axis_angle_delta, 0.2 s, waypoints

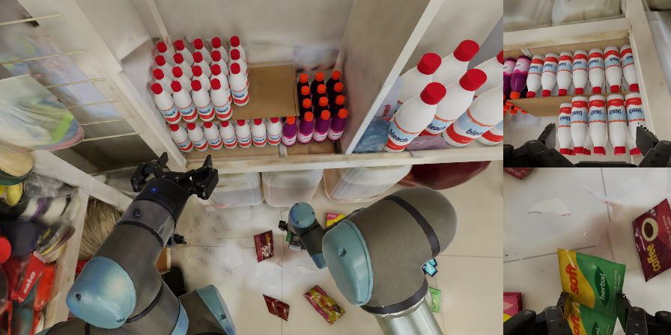R 354 40 106, -1 -1 -100, 10 100 -1, 53. L 375 307 731, 84 0 -54, -1 100 -1, 88. Camera 166 111 1253, 36 11 -93, 13 -99 -7

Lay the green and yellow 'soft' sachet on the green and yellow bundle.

right position: 0.3 -0.1 0.0; rotation: 0.06 -0.64 -0.76 0.3; gripper: 4.4
